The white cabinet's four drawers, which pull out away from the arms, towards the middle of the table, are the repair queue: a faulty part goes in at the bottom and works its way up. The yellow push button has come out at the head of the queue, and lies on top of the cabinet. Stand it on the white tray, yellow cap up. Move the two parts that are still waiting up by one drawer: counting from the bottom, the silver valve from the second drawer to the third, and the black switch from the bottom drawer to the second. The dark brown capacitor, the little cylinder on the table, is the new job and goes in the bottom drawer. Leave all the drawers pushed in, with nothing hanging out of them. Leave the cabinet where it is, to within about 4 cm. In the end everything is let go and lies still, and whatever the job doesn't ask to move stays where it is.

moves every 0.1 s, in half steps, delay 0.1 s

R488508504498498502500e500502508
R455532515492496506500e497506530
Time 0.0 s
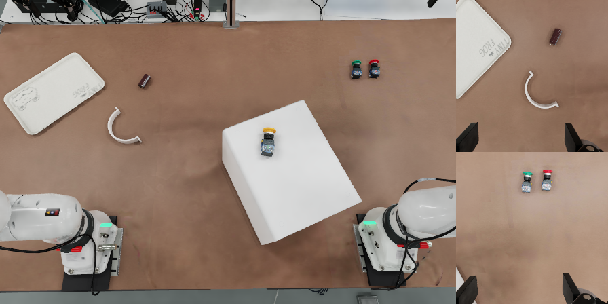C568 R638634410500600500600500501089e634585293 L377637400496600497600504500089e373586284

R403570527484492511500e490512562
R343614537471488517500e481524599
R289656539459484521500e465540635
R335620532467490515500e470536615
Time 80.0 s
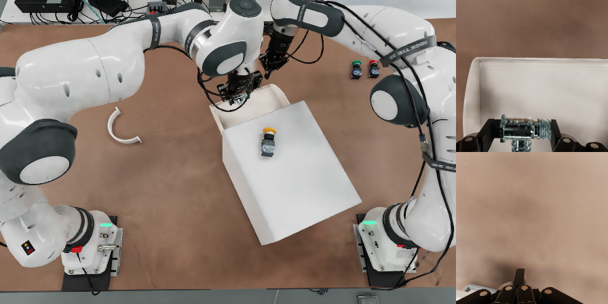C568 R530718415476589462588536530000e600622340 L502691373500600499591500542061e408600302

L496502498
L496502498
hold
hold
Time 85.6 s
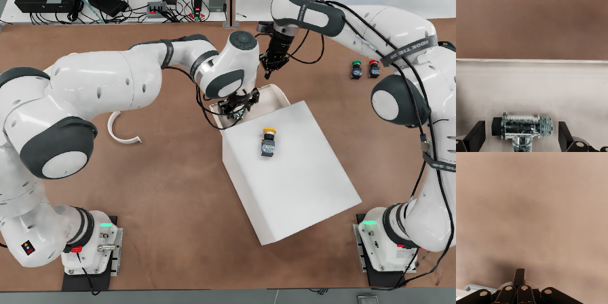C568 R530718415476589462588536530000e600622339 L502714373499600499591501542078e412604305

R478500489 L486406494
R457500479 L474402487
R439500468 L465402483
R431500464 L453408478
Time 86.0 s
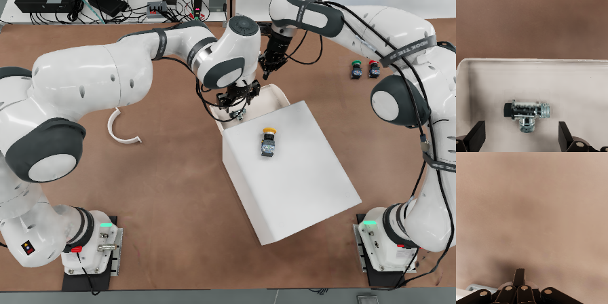C568 R527718413476589462588537529000e599622339 L501702372499600499591501542078e409601303

R429502464 L443414474
R433502466 L435420470
R453502478 L445444472
R467502475 L441446468
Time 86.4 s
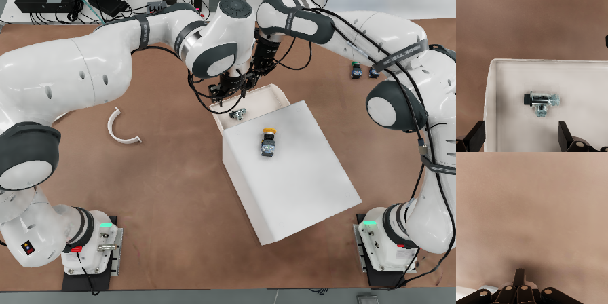C568 R517718407476589462588536530000e596622337 L495688370499600500590501543078e403596298

R479502469496500498500 L437444468
R483502459494500498500 L431438464
R489500464494500498500 L443448470
R504496452488500496500 L445444464498504496500
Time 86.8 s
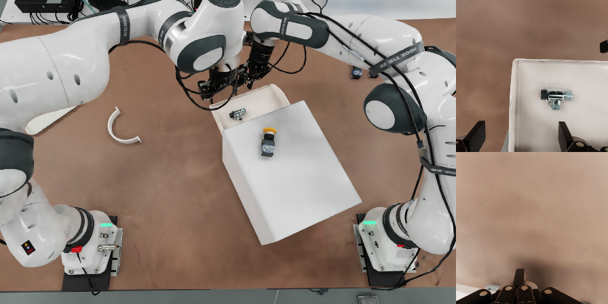C568 R512719402477589461589535529000e594621335 L487678367498600500590502543078e396591293

R518490443484500493500 L447440458496506496500
R526488441480500493500 L451444458494508496500
R534484429476500491500 L472446449490512496500
R539480415472500489500 L490452440486516494500
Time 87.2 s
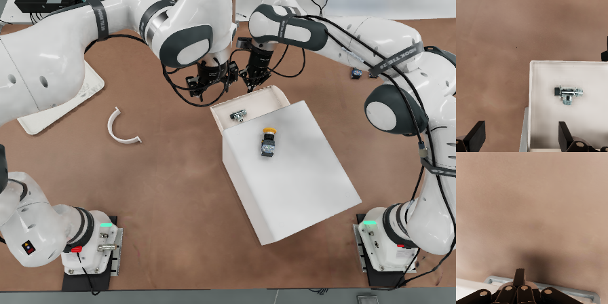C568 R514719397480588456590534528000e594621335 L482670363498600500591502542078e391589289

R543480405468500489500 L516466433482518491500
R545478399466502489500 L536478433480520491500
R543478397464502489500 L552486438480520491500
R543476397464502489500 L562492444480522491500
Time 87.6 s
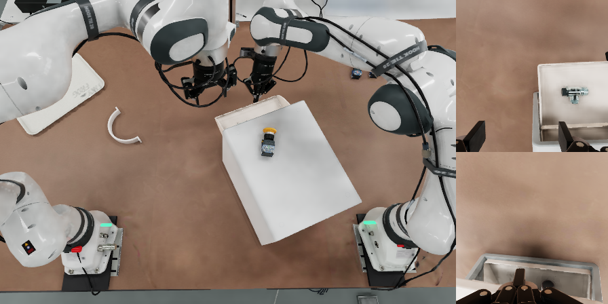C568 R520719386487583445592530524000e595619334 L482665355498600494594504535078e389588286

R541474397462502491500 L570496450480522493500
R539474399462504491500 L574500454480520493500
R539472399462504491500 L575502457478520493500
R537472399464504491500 L575502459478520493500
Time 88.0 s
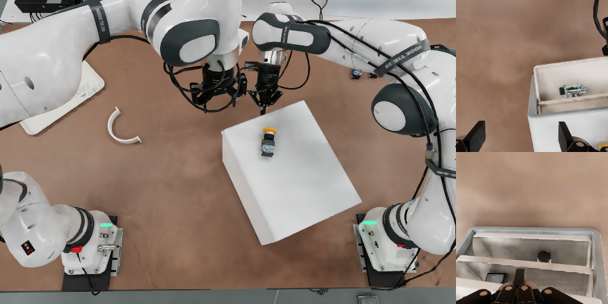C568 R526719373494574433594526520000e596617333 L489664347499599487596505526078e392589288

R533470409466504493500 L575500459478520493500
R529470419466506493500 L575498459478520491500
R520474437474506495500 L575496457480520491500
R514478452480506497500 L575496457480520491500
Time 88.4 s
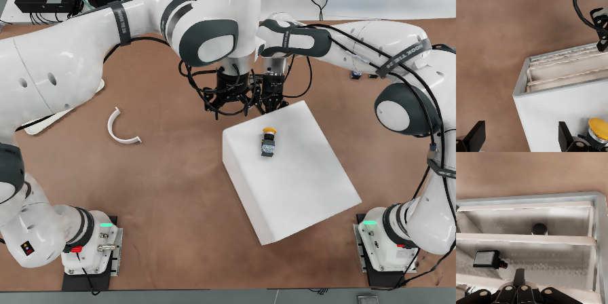C568 R532718360498563423596522516000e596616332 L498665341498598478598506517078e399592292

R505480470486504502500 L573496456478520491500
R501478474488504502500 L575496457478522491500
R501478478488502502500 L575496457478522491500
R499478480488502502500 L575496457478520491500
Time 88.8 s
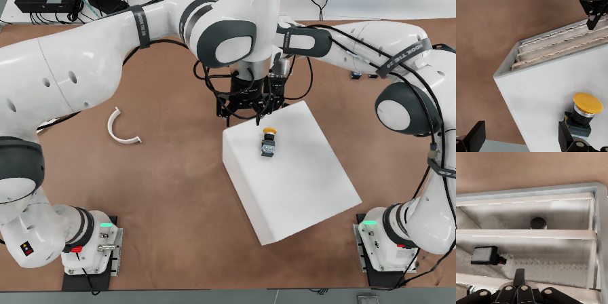C568 R532718360498563422597522515000e597616332 L505665335497596472599505509078e404595294

R488474504490502504500 L577496457478520491500
R477470525492502504500 L575494457478520491500
R496466550500502508500 L571494460480518491500
R510472570508502512500 L567494466480516491500
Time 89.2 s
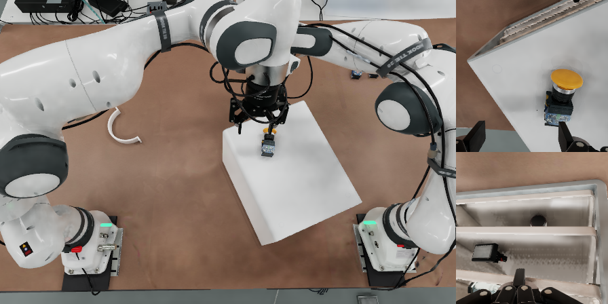C568 R532716361498563422596522515000e597616333 L514665328495593465600505499078e412600298

R528478575512502512500 L559494470482514491500
R528486559510500512500 L547494480484512491500
R528486551512498510500 L536492487488508492500
R525486543512496510500 L526492493490506492500
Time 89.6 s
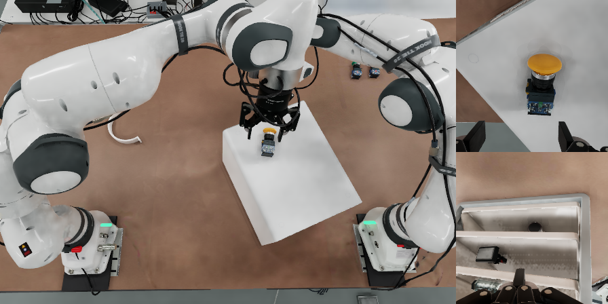C568 R535714369493566425596525513000e599615334 L519665325493592461600505494078e417604300

R523488537514496508500 L520490495490504492500
R521488533512496508500 L516490493492504492500
R521488527510496508500 L516492493492504492500
R519490523508496508500 L512494494492502494500
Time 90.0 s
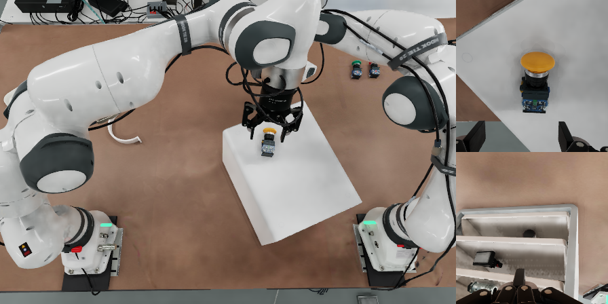C568 R538713375492570429595526515000e601614334 L520664325494592460600503493078e418606301

R519492521508498508500 L510498498494502496500
R519492519508498508500 L504500502
R519492517508498506500
R520492513506496506500
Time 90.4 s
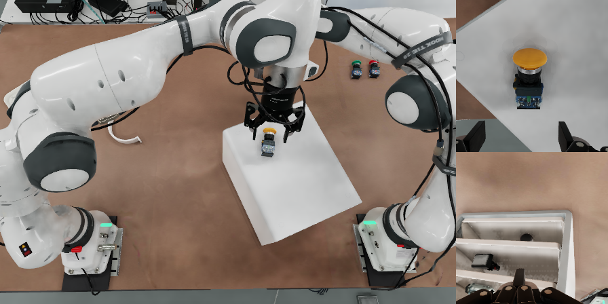C568 R539712378491572431595527516000e602613333 L522664324496591458600501491078e419607302

R514492508504496506500
R510494504502496506500
R508496504
R508496502
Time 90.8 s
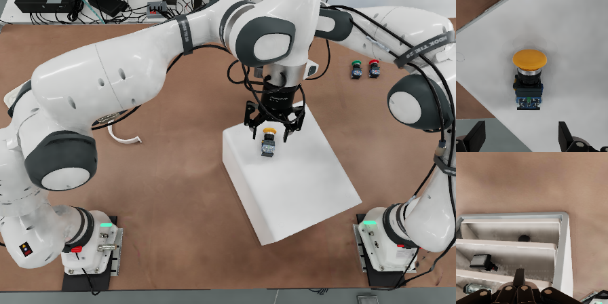C568 R540712379491573432595528517000e602612333 L522664324496590457600500491078e419607302

R508496504
R508496502
R504496500
R500496498
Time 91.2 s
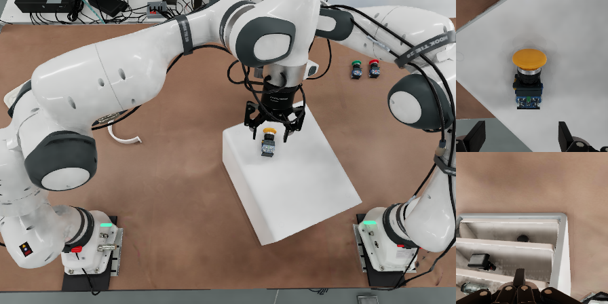C568 R542712379490573432594529518000e603612333 L522664324496590457600500491078e419607302

R498496498
hold
hold
hold
